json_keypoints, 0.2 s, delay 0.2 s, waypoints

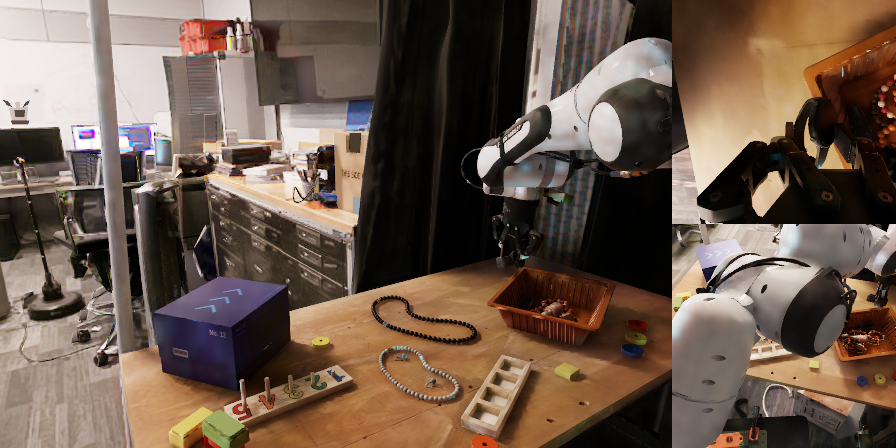R 581 -541 103, 13 -14 -98, -94 29 -17, 40. Camera 128 478 466, 70 -67 -25, -69 -72 -3
{"arm": {"points": [565.4, -525.2, 220.6, 609.7, -550.2, 107.8, 553.3, -532.7, 97.7]}}

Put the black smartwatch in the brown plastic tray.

{"arm": {"points": [489.7, -529.1, 229.7, 510.8, -539.1, 111.6, 491.3, -534.6, 109.5]}}
